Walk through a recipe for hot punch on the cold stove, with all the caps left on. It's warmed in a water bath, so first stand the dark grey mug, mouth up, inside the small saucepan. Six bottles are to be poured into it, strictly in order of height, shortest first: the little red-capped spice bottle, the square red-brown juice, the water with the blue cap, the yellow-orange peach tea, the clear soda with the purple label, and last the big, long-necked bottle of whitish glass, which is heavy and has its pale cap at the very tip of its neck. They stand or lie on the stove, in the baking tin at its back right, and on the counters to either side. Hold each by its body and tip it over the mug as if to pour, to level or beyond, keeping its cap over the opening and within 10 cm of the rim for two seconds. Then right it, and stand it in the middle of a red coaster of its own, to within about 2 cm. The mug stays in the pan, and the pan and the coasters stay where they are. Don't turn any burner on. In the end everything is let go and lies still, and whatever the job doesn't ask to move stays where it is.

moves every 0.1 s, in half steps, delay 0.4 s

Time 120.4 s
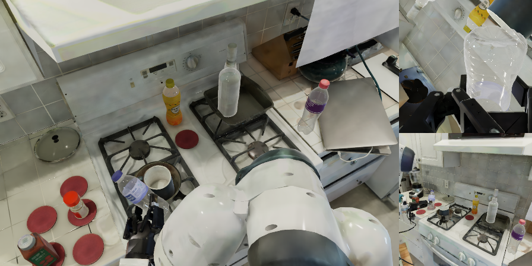C552 R460696342500497600424565502055e526601290

R410534465506484534490
R411534466507482533490
R411534466507480533490
R412534468507476533490
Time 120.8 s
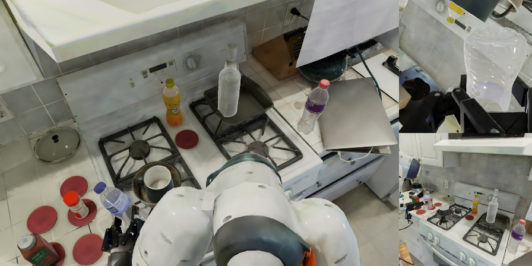C552 R448700336494494600414552498055e518609294

R412536468507474535490
R412536472508470537490
R415536478512468540490
R422540485514470540490
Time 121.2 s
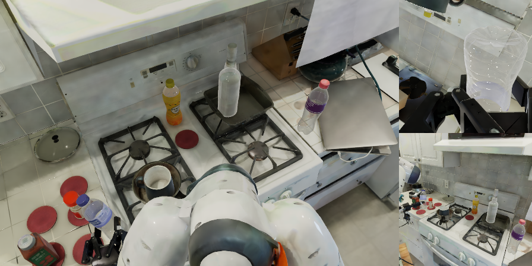C552 R435703330485490598407536489055e509617295

R433542493514474540490
R455536498511482531490
R470540501509488523490
R483540503507494517490e475570521
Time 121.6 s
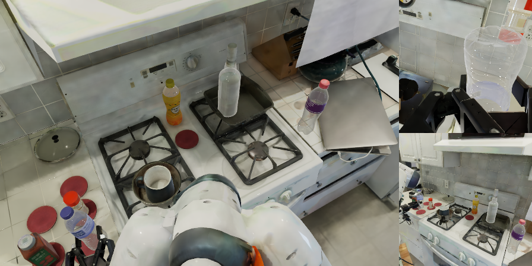C552 R422707325471482594405518474055e503625295

R488538503507494512490e482568524
R493538504506496510490
R498534508504498507490
R502530511
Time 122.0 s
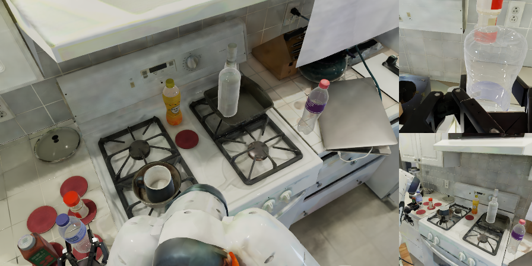C552 R415712324465473590406504465055e497633294

R503526510
R504524507e500536523
R504524507e500536523
R507526508
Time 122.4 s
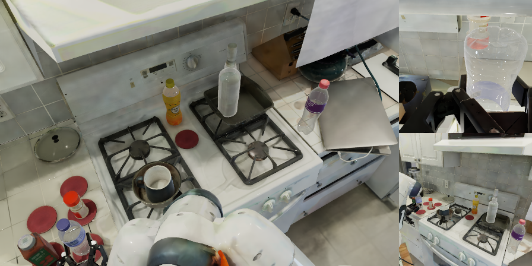C552 R413716323464469588407500462055e495640296

R508522509
R508516509
R507510508
R507506508
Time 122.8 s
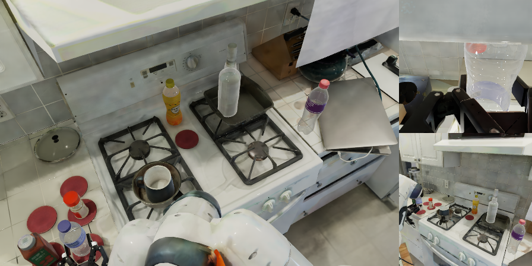C552 R412719323463468588408499461055e494643297

R507506508
R505506504
R503504501
hold
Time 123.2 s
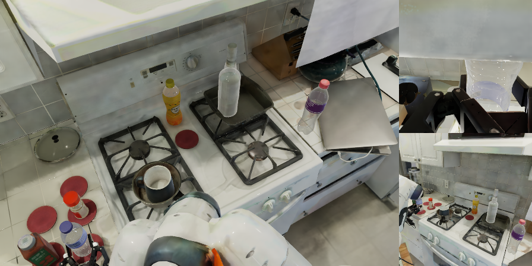C552 R413720324464468588408499461055e494645298

R498498497
R498496497
hold
hold
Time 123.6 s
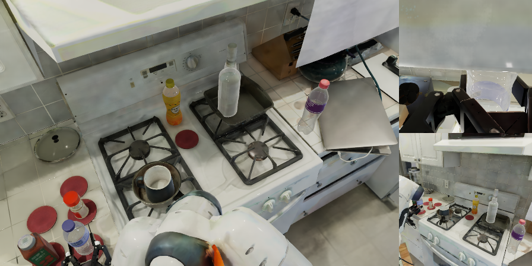C552 R413721325465468588407499462055e494646299

hold
hold
R497506502
R495514503
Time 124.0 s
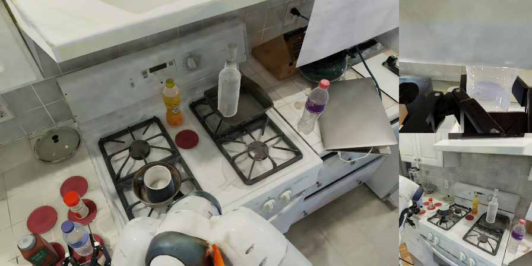C552 R413721324465468588407500463055e494647299

R495518503
R495522503
R497520502
R496518500
R496512500
R495508499
R495506499
R495506499
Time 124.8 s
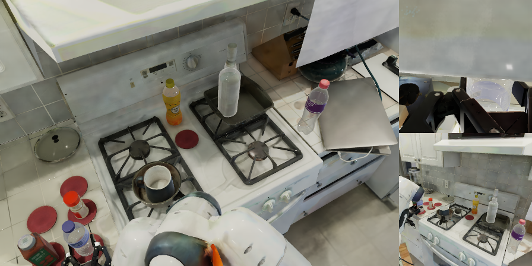C552 R413723325465469588407500463055e494648300

R496506498502498499528
R496504498500498500528
R495504496500498500528
R498502497500500500521
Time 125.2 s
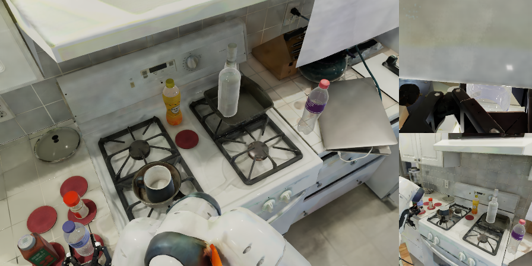C552 R413724325465469588407500463055e494649300

R502506499499500498513
R504508500
R505508501
R505508501
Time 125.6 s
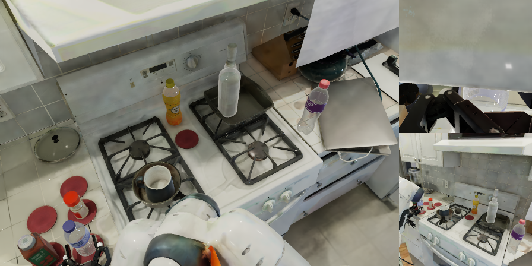C552 R412723325465468588407500463074e493649299

R505506501
R504506500
R504506500
R503506501
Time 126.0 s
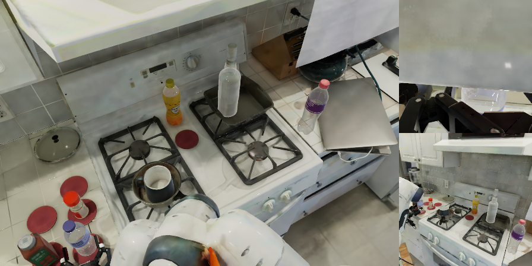C552 R412724324464467588407500463083e493649299

R504504502
R512512477
R521520448
R523522440
R533522425500502500500
R539520420501506495500
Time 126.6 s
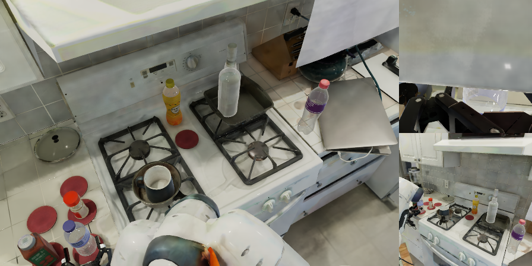C552 R413724324464468588407501463083e493649298

R541518423503506494500
R545506434503512482500e494518494
R549492448505514469500e500500500
R550474475505518458500
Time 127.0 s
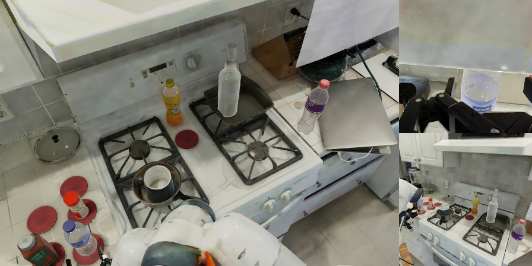C552 R415728316463470588407503462083e491651296

R550460499506520450500
R548442523506518448500
R545428538505516446500
R542420552505514446500
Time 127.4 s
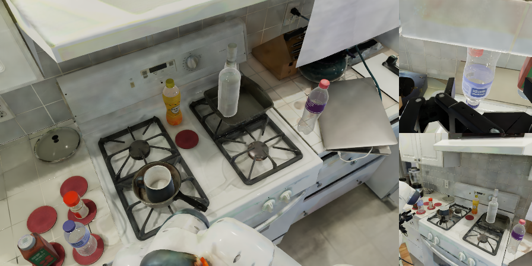C552 R421731306464473589407514466083e490653293

R540420557504510444500
R539418563503508442500
R538416566503506442500
R538414568503506442500
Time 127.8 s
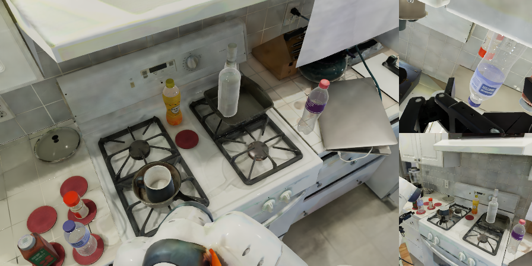C552 R428727307467479592410538477083e493646296

R538414568503504442500
R536414569505504441500
R537416571505502441500e611364463
R537418571506502443500e613370448
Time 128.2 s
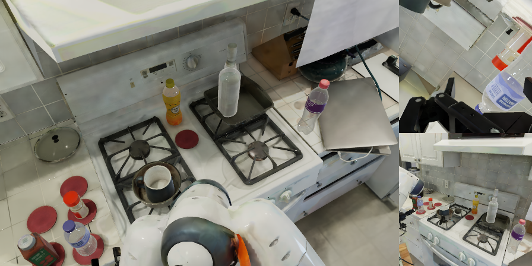C552 R434718317469487594423562483083e501631300

R538418573506500443500
R538418573506498443500
R538420573506498443500
R539424575506498443500
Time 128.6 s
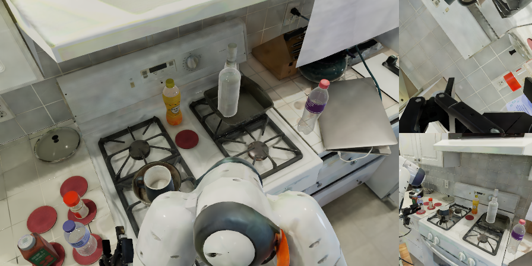C552 R439710328471496596444582486083e514615300

R539428575506498443500
R538434573506496443500
R538440573506494443500
R537446576506494443500
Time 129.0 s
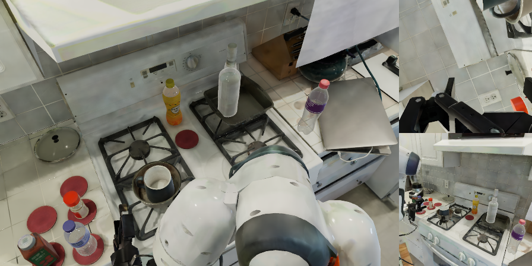C552 R444703339472504596469594487083e528602293

R538450577508494442500
R537458583506492443500
R533462585506490443500
R528468588504488444500
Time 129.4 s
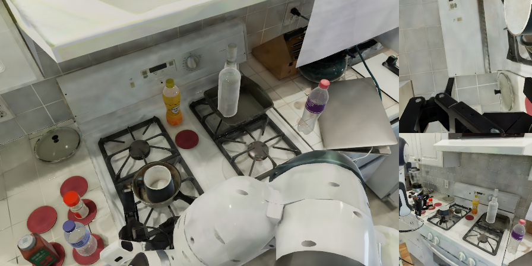C552 R450697351473512596498599487083e538593282

R524472593504488444500
R522478594504486444500
R520484597504484444500
R520490597502484443500
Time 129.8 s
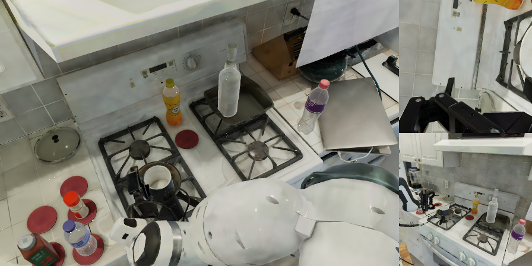C552 R457694363477519595527596487083e544590276

R519496600500484444500
R516502599501482446500
R514508603499482447500
R515516605498482448500
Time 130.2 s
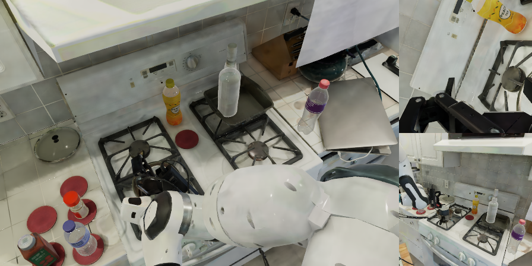C552 R463693376479525594553584490083e546590276

R514522608498482448500
R504518586498484462500
R502520587497482463500
R501522590496482461500
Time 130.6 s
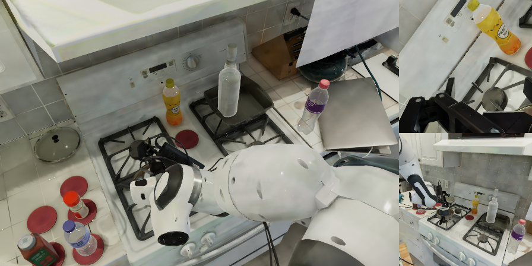C552 R469694388481531593575566493083e548590281

R499516577498484469500
R502520587500484468500
R503526593498482464500
R501524585498484469500
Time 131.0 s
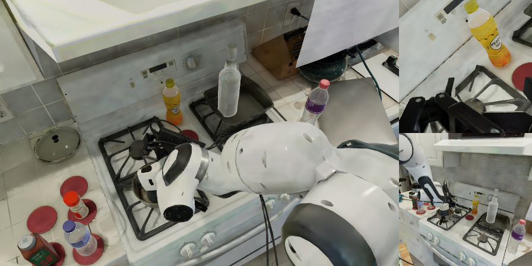C552 R473697399483537591588548497083e549593289

R502528594497482467500
R501532597497482467500
R499532593498484469500
R496532588497486474500
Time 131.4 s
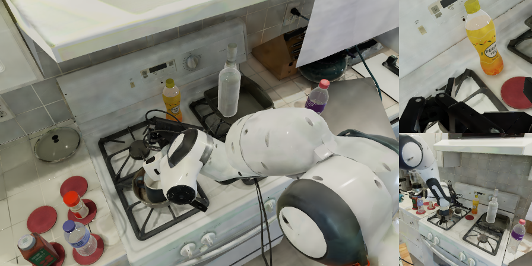C552 R475700409485541590595531502083e550596297

R492532577497488479500
R487528565497490483500
R487522556497492488500
R486518548498494489500
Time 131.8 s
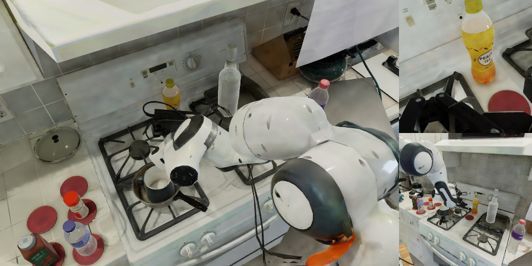C552 R477703420486545588599515508083e551600305

R487514542499494491500
R489512537499496494500
R490512534499496494500
R491512533499496494500
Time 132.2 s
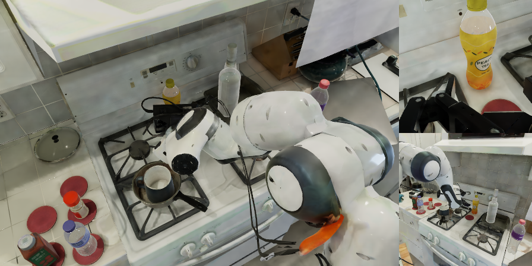C552 R478708428486547587599506513083e551605312

R493510532499496494500
R493508527
R494506522
R494504517
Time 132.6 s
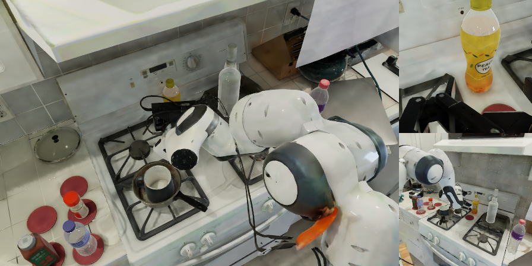C552 R477709431486548587599503514083e551607315

R495502515
R494502513
R495502515
R495502512
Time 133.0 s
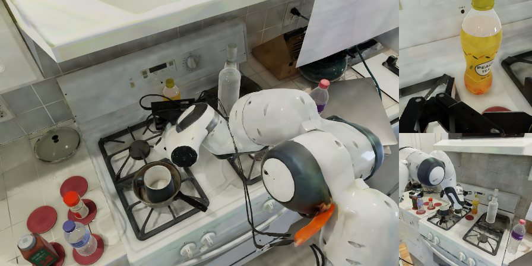C552 R477710433486549586599501516083e551609316

R496504509
R499502505
hold
hold
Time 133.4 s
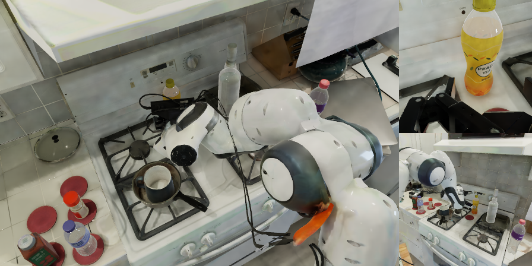C552 R477710434486549586599501516083e550609317

hold
hold
hold
hold
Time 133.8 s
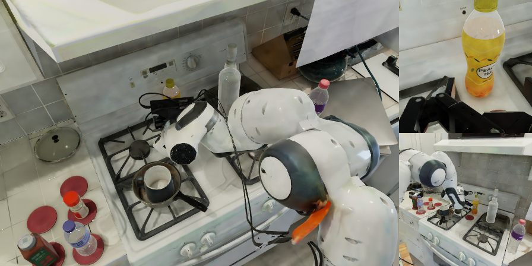C552 R476710435486549586599501516083e550610318

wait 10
R501502502
R500504507501500497500
R500508512500498496500
R498510517
R496512521500498496500
R493512520
R491514517
R492514514
R493514511
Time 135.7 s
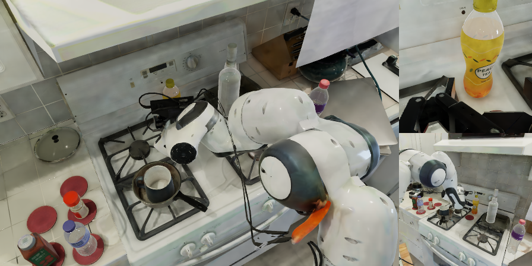C552 R477710436486549586599499516083e550610318

R493512511
R493512511
R493512511
R495510507
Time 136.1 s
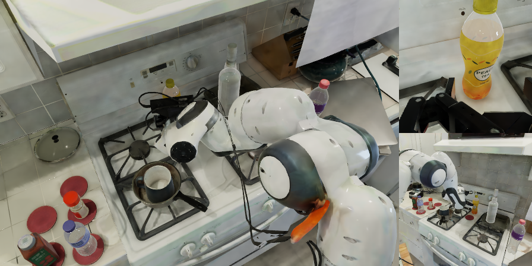C552 R477710437487549586599498517083e550611318

R496506505
hold
hold
R502496499
R501496497
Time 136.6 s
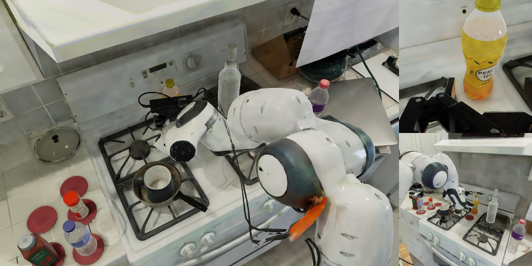C552 R476712438486550586599498517083e550612320

R502496496
R502498496
R502498496
R502498496
R502498496
R503498498
R502498496
R502498496
R502498496
R502498496
R502498496
R503498498
R503496498
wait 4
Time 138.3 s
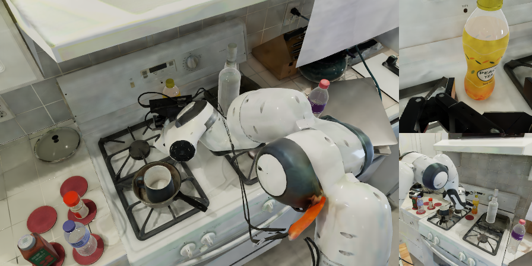C552 R476712438486550586598498517083e549613320

hold
hold
R495518526
R491534552
